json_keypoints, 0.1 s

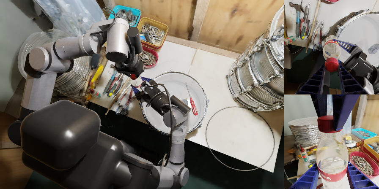R 366 -32 268, 37 91 -17, 93 -37 0, 55. L 364 -39 360, 0 0 -100, 24 -97 0, 31. Camera 155 -273 1078, 19 22 -96, 37 -92 -14
{"right": {"points": [322.2, -141.7, 288.3, 331.6, -18.1, 267.7, 401.0, -46.0, 267.6]}, "left": {"points": [363.2, -39.1, 479.8, 369.6, -63.6, 359.8, 357.4, -13.6, 359.9]}}

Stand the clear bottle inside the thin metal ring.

{"right": {"points": [322.2, -141.6, 288.3, 350.5, -25.6, 267.7, 381.9, -38.2, 267.6]}, "left": {"points": [363.5, -39.4, 480.2, 368.7, -47.6, 360.1, 358.8, -30.2, 360.2]}}
